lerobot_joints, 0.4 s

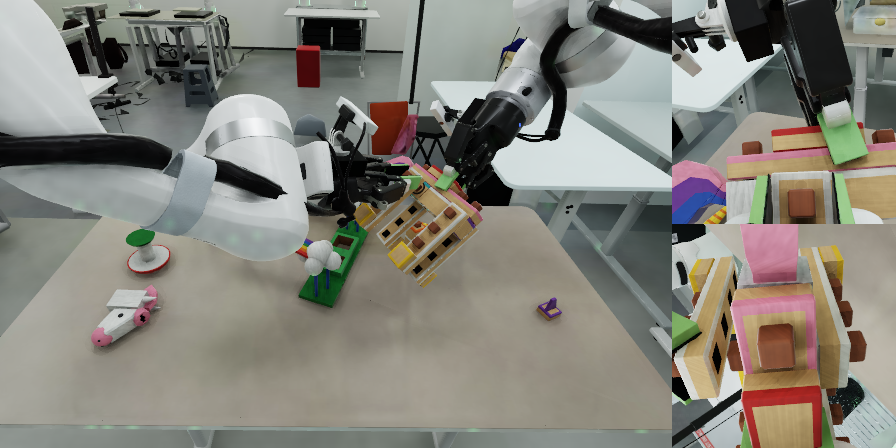R joints 16 5 -13 -105 40 75 -27, 434 -197 267, -51 58 -64, 27 -60 -75, 32. L joints -57 -2 9 -125 -137 151 150, 439 -125 286, 38 -91 -17, -92 -38 -3, 31. Camera -69 1 584, 79 -2 -61, -1 -100 2
{"right_j1.pos": 16.1, "right_j2.pos": 5.2, "right_j3.pos": -12.9, "right_j4.pos": -104.7, "right_j5.pos": 40.5, "right_j6.pos": 75.1, "right_j7.pos": -27.5, "right_grip.pos": 39, "left_j1.pos": -56.6, "left_j2.pos": -2.2, "left_j3.pos": 8.5, "left_j4.pos": -124.9, "left_j5.pos": -137.1, "left_j6.pos": 151.0, "left_j7.pos": 150.3, "left_grip.pos": 38}

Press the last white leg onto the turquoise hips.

{"right_j1.pos": 16.1, "right_j2.pos": 5.2, "right_j3.pos": -12.9, "right_j4.pos": -104.7, "right_j5.pos": 40.5, "right_j6.pos": 75.1, "right_j7.pos": -27.5, "right_grip.pos": 1, "left_j1.pos": -56.5, "left_j2.pos": -1.3, "left_j3.pos": 8.6, "left_j4.pos": -124.5, "left_j5.pos": -137.6, "left_j6.pos": 150.1, "left_j7.pos": 150.9, "left_grip.pos": 0}
